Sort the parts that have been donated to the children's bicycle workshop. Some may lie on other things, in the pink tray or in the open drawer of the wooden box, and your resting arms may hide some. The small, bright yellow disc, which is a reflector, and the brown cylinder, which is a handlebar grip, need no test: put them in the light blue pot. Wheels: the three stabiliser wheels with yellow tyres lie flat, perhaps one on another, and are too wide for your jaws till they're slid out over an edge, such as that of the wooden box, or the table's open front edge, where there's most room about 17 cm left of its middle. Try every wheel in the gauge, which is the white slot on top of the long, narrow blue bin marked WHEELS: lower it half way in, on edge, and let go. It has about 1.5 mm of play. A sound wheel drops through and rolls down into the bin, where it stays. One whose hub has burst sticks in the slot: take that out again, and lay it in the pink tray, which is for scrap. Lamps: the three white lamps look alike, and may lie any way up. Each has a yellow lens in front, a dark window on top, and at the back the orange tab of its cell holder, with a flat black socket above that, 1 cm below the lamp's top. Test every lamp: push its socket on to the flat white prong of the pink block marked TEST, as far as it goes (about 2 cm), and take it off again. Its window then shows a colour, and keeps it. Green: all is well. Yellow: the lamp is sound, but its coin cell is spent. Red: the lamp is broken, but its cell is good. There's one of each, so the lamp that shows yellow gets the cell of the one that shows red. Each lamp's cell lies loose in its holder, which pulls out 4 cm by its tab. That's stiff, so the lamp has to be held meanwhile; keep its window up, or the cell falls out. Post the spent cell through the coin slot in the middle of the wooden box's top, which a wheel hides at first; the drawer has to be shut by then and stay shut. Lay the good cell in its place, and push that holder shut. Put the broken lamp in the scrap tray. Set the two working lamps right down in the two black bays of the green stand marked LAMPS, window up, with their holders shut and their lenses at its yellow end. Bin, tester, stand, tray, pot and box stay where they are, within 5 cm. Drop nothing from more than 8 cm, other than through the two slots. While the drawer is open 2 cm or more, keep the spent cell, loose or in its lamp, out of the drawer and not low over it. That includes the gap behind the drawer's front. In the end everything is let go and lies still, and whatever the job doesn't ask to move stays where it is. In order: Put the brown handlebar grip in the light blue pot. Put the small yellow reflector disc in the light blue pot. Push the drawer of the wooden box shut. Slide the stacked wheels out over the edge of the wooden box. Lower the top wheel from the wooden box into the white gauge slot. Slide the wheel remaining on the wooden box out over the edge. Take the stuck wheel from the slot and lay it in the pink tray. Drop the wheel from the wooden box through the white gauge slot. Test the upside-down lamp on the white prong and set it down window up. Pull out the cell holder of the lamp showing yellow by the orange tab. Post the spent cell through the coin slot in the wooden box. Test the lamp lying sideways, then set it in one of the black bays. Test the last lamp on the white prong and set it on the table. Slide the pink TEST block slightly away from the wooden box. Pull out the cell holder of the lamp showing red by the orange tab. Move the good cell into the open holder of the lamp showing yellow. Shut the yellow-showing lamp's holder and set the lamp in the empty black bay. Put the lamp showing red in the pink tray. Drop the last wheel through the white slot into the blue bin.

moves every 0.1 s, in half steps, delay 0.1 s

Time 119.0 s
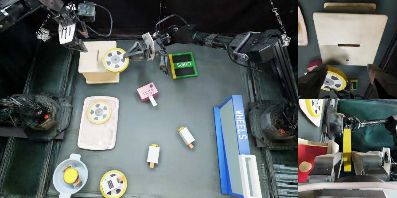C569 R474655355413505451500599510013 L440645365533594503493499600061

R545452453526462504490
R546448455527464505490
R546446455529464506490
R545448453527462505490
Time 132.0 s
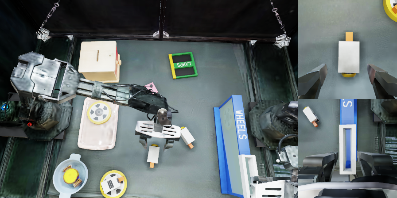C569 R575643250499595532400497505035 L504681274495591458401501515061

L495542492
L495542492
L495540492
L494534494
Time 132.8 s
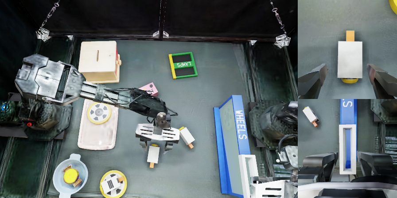C569 R575643250499595532400497505035 L504686273495591458401502515061

L494528494
L494524499
L494522499
L495522497
L494522499
L494522499
L495522497
L494522499
L494520499
L495522497
L494522499
L494520499
L495520497
L494520499
L495522497
L495520497
L494520499
L495520497
L494520499
L494520499
L495520497
L494520499
L495520497
L495520497
L494520499
L492520498
L493520496
L491520495
L493520496
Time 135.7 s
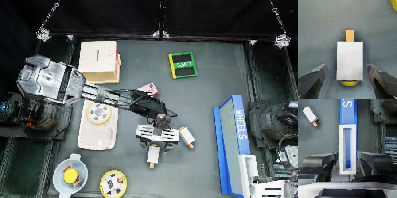C569 R575643250499595532400497505035 L504688272495591458401501515061

L495518497
L493518496
L493518496
L495518497
L495518497
L495518497
L495518497
L495518497
L495518497
L495518497
L495514497
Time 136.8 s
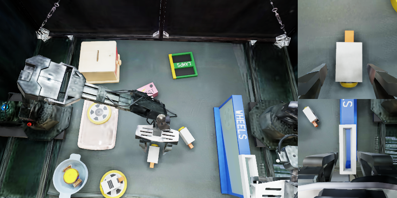C569 R575643250499595532400497505035 L504689272494591458401501515061

L497508501
L497506501
L499504502
L499504502
L499504502
L499504502
L499504502
L499504502
L499504502
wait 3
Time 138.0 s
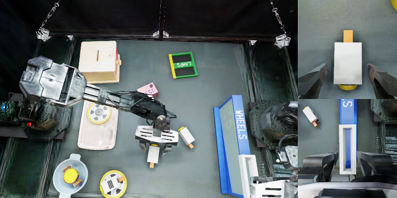C569 R575643250499595532400497505035 L503690272493591458401500515061

hold
L500500500500500500460
L500500500500500500460
L500500500500500500460
L500500500500500500461
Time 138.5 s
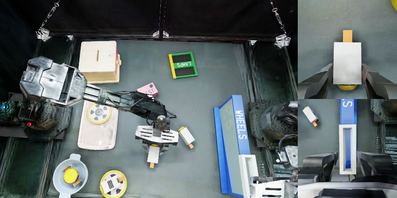C569 R575643250499595532400497505035 L503690272493591458401500516040

L500500500500500500461
L500500500500500500461
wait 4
R501478498 L500478500
R501456498 L498456499
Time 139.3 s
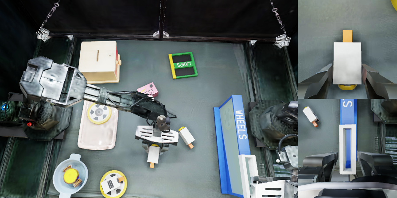C569 R575642250499595532400497505035 L503690272493591458401500516040

R498432496500494500500 L503428499509502496490
R493418496502486501500 L510402499517504492490
R485430502506474501500 L518400497527508486490
R480450509508464502500 L518414497535510484490
